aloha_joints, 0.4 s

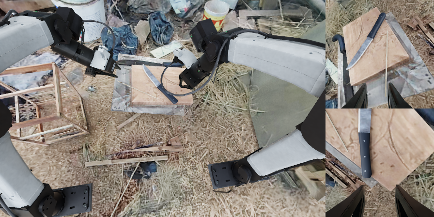R joints 17 101 72 -46 -10 -19, 350 -169 316, 20 25 -95, 62 -78 -8, 43. L joints -14 123 102 -60 42 105, 405 92 347, -5 -68 -73, -85 42 -34, 30. Camera 43 -10 797, 39 -10 -92, -14 -99 5
[-0.246, 2.142, 1.780, -1.040, 0.737, 1.840, 0.30, 0.305, 1.758, 1.257, -0.800, -0.178, -0.333, 0.44]

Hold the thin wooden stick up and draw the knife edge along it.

done
